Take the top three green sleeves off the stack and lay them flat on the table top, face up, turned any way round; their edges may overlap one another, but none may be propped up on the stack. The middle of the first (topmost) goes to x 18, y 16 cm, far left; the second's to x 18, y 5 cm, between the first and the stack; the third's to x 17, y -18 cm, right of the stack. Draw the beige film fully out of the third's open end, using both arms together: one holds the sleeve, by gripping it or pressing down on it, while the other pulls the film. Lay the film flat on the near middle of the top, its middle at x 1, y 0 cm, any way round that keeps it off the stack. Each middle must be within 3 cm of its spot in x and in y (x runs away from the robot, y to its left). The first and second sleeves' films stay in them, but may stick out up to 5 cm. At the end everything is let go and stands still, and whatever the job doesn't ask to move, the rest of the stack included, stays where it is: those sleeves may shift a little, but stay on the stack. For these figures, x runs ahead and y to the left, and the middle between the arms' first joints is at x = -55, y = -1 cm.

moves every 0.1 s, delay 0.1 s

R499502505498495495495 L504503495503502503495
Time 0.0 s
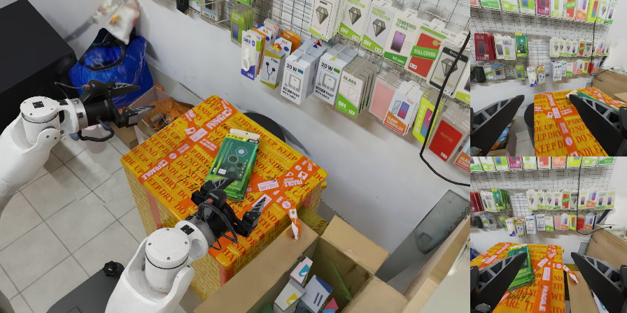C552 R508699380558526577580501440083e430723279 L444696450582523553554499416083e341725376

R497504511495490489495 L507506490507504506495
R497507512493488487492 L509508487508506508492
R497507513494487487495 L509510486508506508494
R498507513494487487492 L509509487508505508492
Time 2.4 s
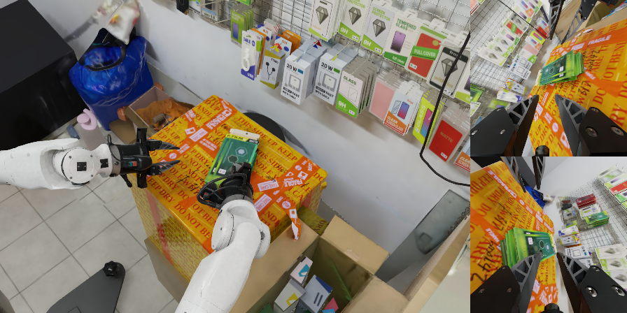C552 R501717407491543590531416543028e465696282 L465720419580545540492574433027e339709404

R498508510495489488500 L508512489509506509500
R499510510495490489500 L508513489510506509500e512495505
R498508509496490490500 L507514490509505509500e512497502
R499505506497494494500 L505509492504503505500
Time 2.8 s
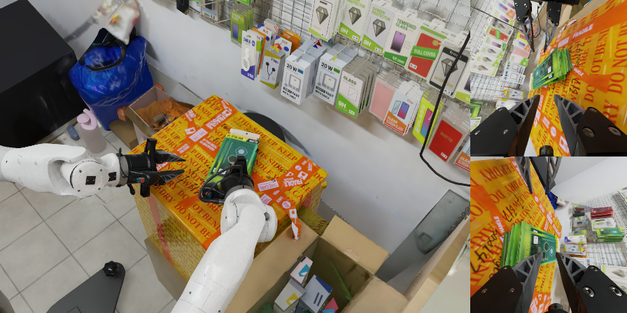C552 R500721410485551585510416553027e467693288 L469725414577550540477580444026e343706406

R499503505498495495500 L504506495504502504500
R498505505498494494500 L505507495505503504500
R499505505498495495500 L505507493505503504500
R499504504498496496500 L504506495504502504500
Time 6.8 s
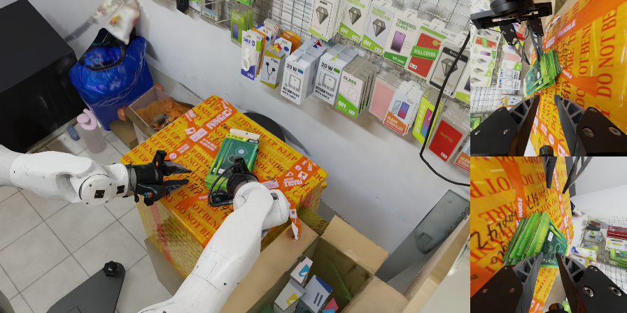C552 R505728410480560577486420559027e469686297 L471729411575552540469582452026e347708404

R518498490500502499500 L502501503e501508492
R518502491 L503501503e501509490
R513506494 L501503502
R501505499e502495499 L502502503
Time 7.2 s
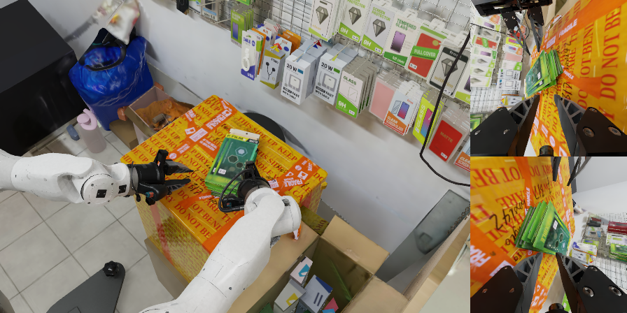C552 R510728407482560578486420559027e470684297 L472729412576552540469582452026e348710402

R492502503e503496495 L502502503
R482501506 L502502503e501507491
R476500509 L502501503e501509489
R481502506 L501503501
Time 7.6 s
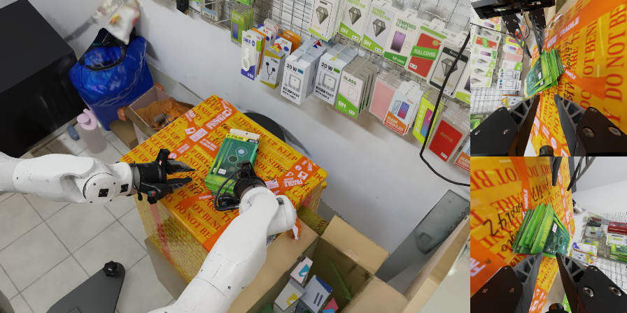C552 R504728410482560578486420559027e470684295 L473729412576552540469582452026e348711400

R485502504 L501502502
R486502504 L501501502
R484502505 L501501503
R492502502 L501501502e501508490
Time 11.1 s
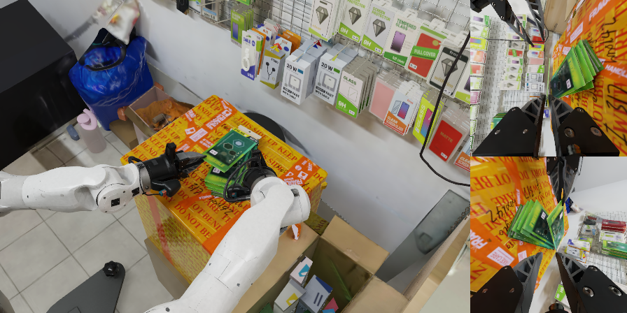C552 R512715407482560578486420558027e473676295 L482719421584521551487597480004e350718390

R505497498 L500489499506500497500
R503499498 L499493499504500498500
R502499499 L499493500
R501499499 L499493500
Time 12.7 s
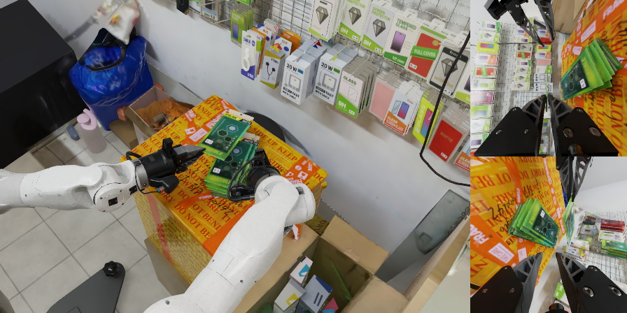C552 R514714406482561577486420559027e474673296 L482713421584516552490598486004e350717392

hold
L493500513
L485500526499501501496
L480501534498500502496
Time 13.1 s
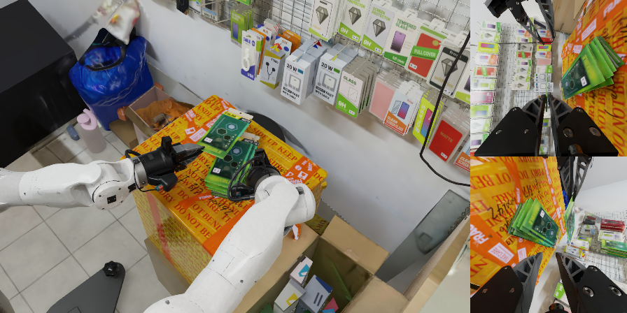C552 R514714406482561578486420559027e474673296 L479713426584516551490598485004e348716393

L487500521
L488501520498501501496
L484503525498502501496
L479502534498500501496
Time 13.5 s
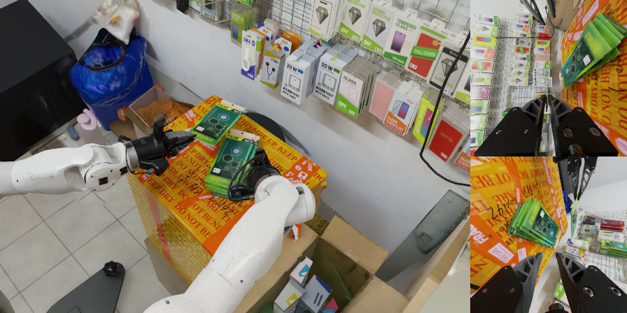C552 R514714406482560578486420559027e474673296 L473713436585519550488598483004e342714397

L487502520
L487502521499501501496
L485505525498502502496
Re501494500 L479504535498500502496
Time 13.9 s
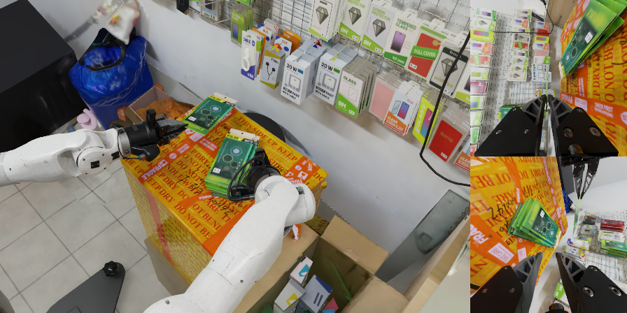C552 R514714406482560578486420559027e474673296 L467713446585521548486597482004e336712400

Re502493500 L487504522
L487505522498500502496
L484507525496502502496
L485505526497500502496
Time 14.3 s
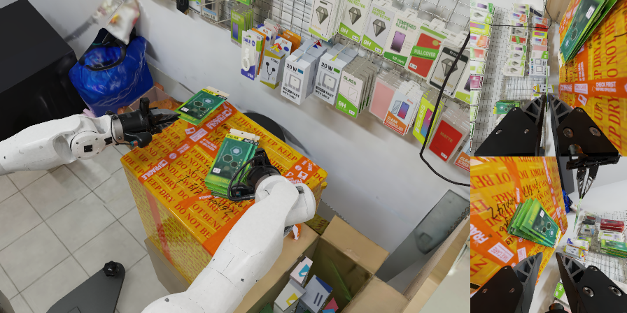C552 R515714406482560578486420559027e474672295 L461714456586525545484596478004e332709403

L490507517497501502496
L494508511496502502496
L494515511494500505496
L498522503492500507496
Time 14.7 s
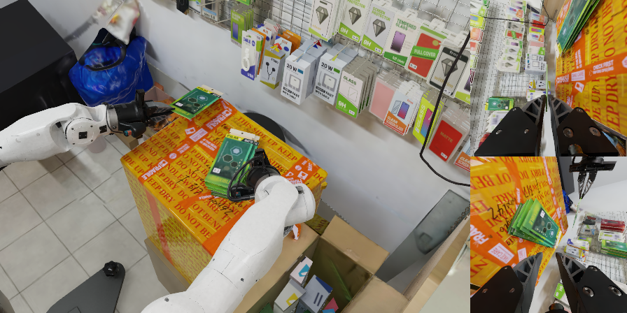C552 R514714406482561577486420559027e474672295 L458719461585532543479594473004e330707405

L501527501491500507514
L502529500490500507509
R494509502 L501528500488500508513
R488518504 L501525499487501509506
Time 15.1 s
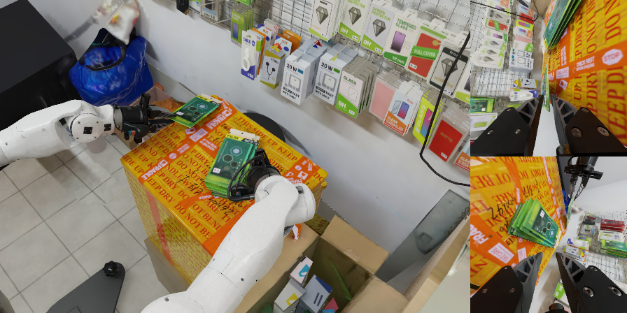C552 R514714407483560578486420558027e474672295 L458730462580547538469586460015e334706406

R485524504e499505497 L501521499486501510506
R486523503e499504498 L501519499485500511500
R489520501 L499510496491499507500
R490519501 L497503493497500502500
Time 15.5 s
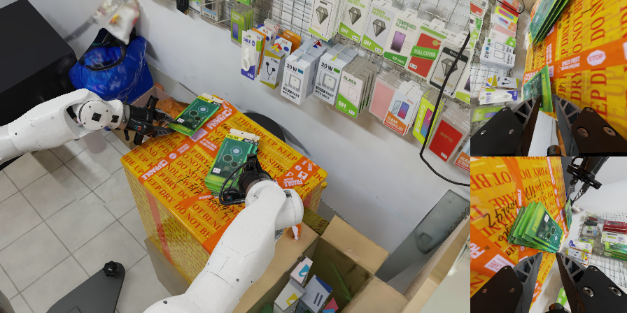C552 R509722408482560578486420558027e474674294 L458736461573563528458573446020e338705408

R493518501 L494501486499501500505
R495517501 L491500484499500500505
R496514501 L491489484501500499500
R498513500 L492480484503500497500
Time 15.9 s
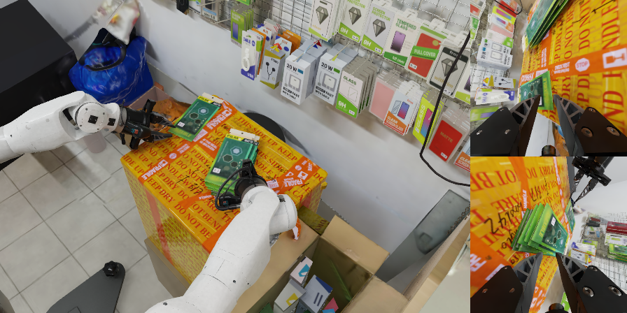C552 R508728408482560578486420559027e474676294 L455735456573563528458573446025e335706407

R494508502 L499484478504498497500
R487505503 L506494470503497498500
R484503505 L514500463502498498500
R486503504 L517500464501498498500
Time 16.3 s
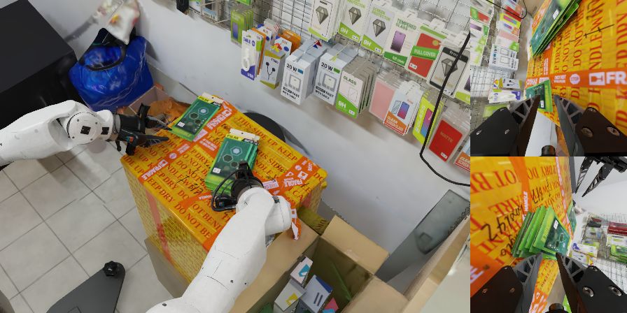C552 R504730410482560578486420559027e473677294 L456730446573558535463577448025e333708405

R486502504 L518501464501498499500
R491502502 L512500477
R491502502 L513500477500499499500
R491503503 L516499475501497498500
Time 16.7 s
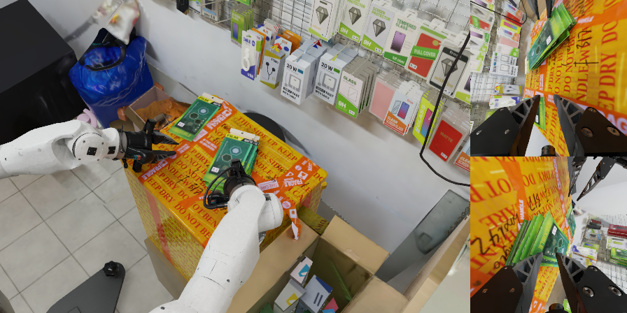C552 R501730411482560578486420559027e473678293 L461731437573557537465578448025e337711402

R488502504 L521500463501498498500
R492502502 L514499476
R494502501 L513499478501499499500
R497503500 L513499479501498499500
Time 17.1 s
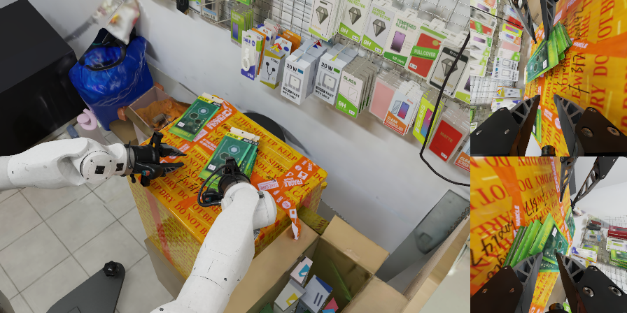C552 R498730413482560578486420558027e473678293 L467730426572555542469580449025e344713398

R496503500 L514501475501499499500
R496503499 L511500482
R497503499 L507501488500499500500e510508485
R500499499 L506502491e508510483
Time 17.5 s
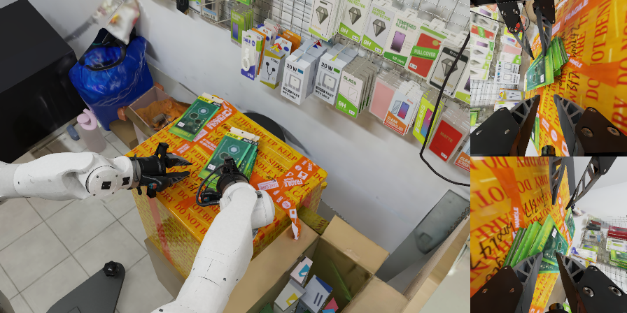C552 R497730413482560578486420558027e473678292 L472729418572553544470582450025e349715395

R502497498 L504506490499499500500
R503495498 L504505491500499500500
R503494499 L504504492
R502494499 L504504492500499500500e505509482
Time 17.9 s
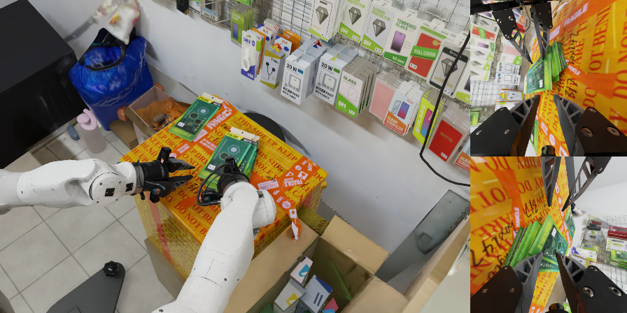C552 R498729412482560578486420559027e473678292 L473730415572553545471582450025e351717391

R502494499 L503504492e505510479
R502494499 L503506491
R501495500 L502504496
R501498500 L501503497e502504490
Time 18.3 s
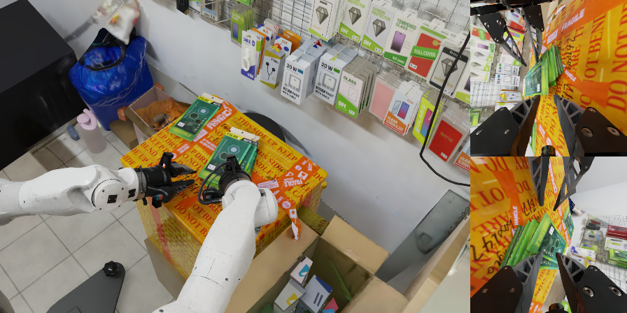C552 R498726412482560578486420559027e474677292 L474731413572552546472582450025e353720385

L500502498e501504491
L500503498
hold
hold
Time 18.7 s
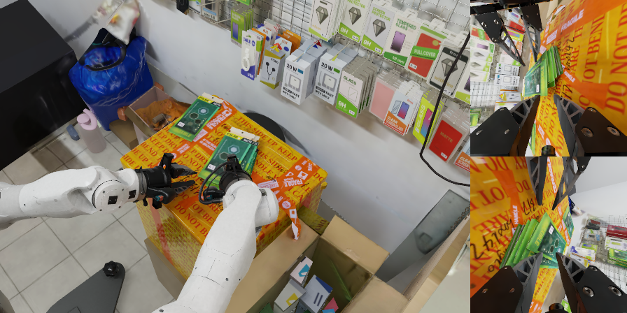C552 R499726412482560578486420559027e474676292 L475732412572553546472582450025e354720383

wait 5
R507495497 L508504508500496500500
R515489494 L517508517500494500500
R520486494 L518505518500496500500
R520487494 L514502515e517498491
R517489494 L508495507503499499500e508502488
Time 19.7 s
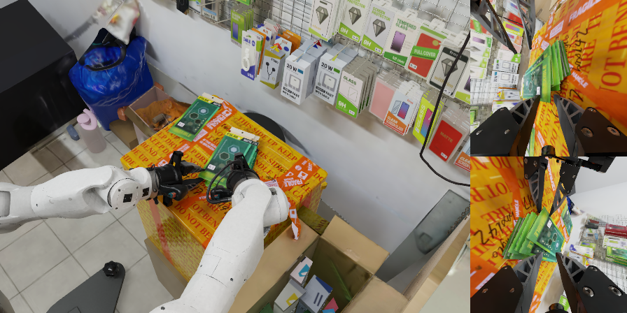C552 R505722409482561577486421559027e474674293 L481733418570552549475582449025e359720381

R515490496 L501493500505499498500
R513491496 L499486498510500495488
R511492497 L499479498515500492488
R510493497 L499477499517501492486
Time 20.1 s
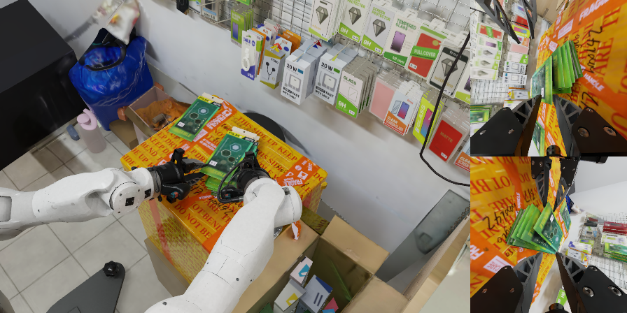C552 R509719408482561577486420559027e474673294 L482729418572543555480588458018e360721378

R509494497 L500479498516501493492e492506490
R506495498 L500485500510500495500e496505489
R504496499 L500490499507500496495
R504497499 L500487501508500496495
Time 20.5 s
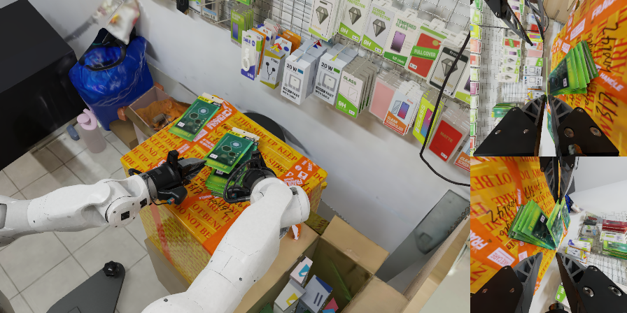C552 R513717407482561577486420559027e475671295 L482720418575523562489597477004e356723375

R504497499 L500490500508500497500
R503497500 L500494500506500498500
R502498500 L499496500
R502498500 L499494500e500501495
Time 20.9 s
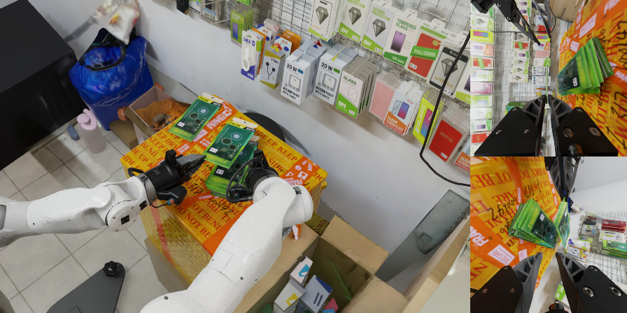C552 R514716406482561577486420559027e475671295 L482717418576516563493598484004e356723374

R502498499 L500491499e502501495
R501498500 L500491499
R501499499e501493501 L500492500
Re501493500 L500493501
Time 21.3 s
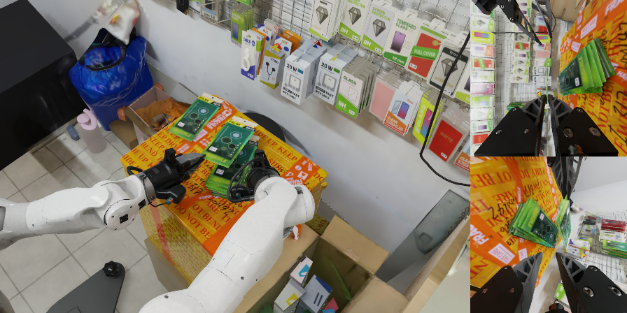C552 R514715407481560578486420558027e475670296 L482715418576516563492598484004e356723373

R503501498 L500496501
R502500499 L500497501
L500497501
L500498501
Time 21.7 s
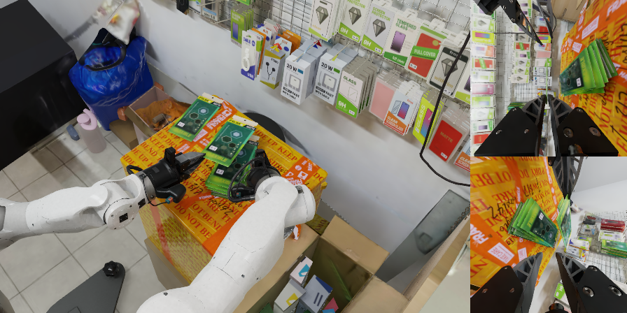C552 R514715406482560578486420559027e475669296 L482714418576516563492598484004e356723373

L500498501
hold
hold
hold
